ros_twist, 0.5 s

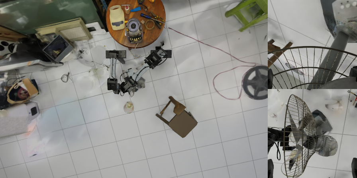R -238 68 41, 17 13 -98, 35 -93 -7, 98. L -375 155 -364, -19 -62 -76, 82 32 -47, 98. Camera -254 -6 1320, -8 4 -100, 0 -100 -4

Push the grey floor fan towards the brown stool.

right_twist: {linear: {x: -0.026, y: -0.008, z: -0.038}, angular: {x: 0.03, y: -0.07, z: 0.05}}
right_gripper: {position: 0.098}
left_twist: {linear: {x: 0.033, y: 0.052, z: 0.050}, angular: {x: -0.19, y: -0.23, z: 0.07}}
left_gripper: {position: 0.098}
